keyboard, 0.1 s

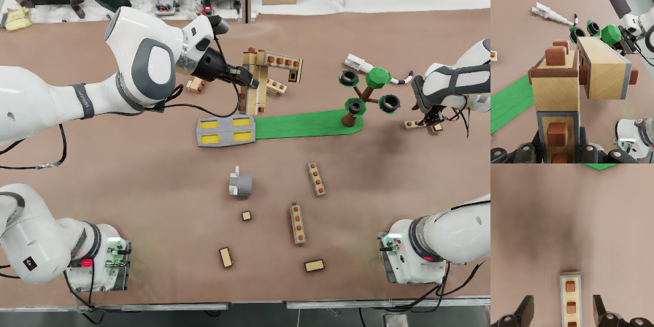R 622 939 531, -2 100 0, -13 0 99, 59. L 6 651 466, 74 67 6, 60 -63 -49, 31. Camera 1032, -1 94 35, 100 1 0

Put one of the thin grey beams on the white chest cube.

R> f9 L> x31
